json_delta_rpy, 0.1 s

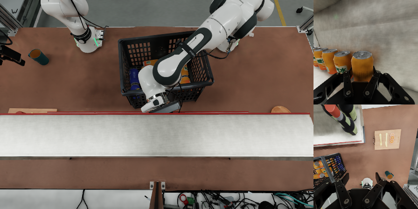R 489 -544 510, -12 4 -99, -7 -100 -3, 89. L 780 88 354, 90 39 -19, 39 -92 -2, 66. Camera 830 11 1019, -32 -1 -95, 0 100 -1

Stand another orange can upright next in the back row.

{"left": {"position": {"x": -0.5, "y": -0.1, "z": -1.6}, "grip": 0.29}}
